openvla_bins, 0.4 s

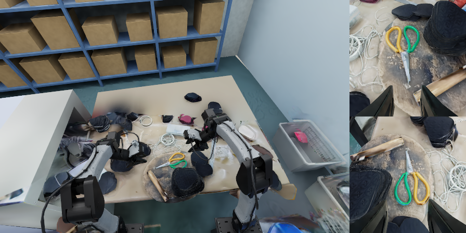R 76 159 773, -68 57 46, -20 -75 63, 46. L -165 225 793, 79 30 53, 19 71 -68, 31. Camera 895, -3 -65 -76

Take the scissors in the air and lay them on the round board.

128 128 128 128 128 128 121 128 128 128 129 127 128 80
